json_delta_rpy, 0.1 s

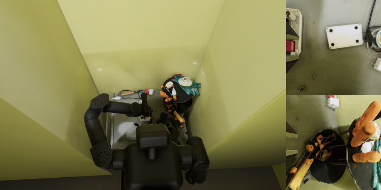R 345 -132 132, 76 -32 -57, -38 -92 0, 23. L 415 -5 68, 26 -11 -96, 4 -99 12, 28. Camera -171 35 1303, 53 -1 -85, -5 -100 -2

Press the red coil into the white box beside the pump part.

{"right": {"grip": 0.22}, "left": {"position": {"x": 0.1, "y": 0.2, "z": -1.2}, "grip": 0.00}}
